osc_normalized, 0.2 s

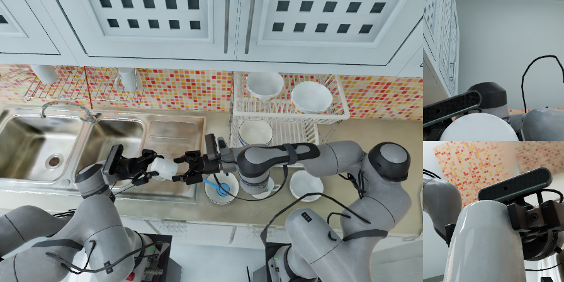R 253 161 292, -19 98 -9, 92 14 -37, 88. L 256 210 318, -10 -87 49, -99 10 -3, 59. Camera -114 -17 1105, 52 5 -85, 7 -100 -2

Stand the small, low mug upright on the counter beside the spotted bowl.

[-0.008, 0.035, -0.003, 0.000, 0.000, 0.000, -0.99, 0.006, -0.006, -0.012, 0.007, 0.008, -0.001, 0.57]
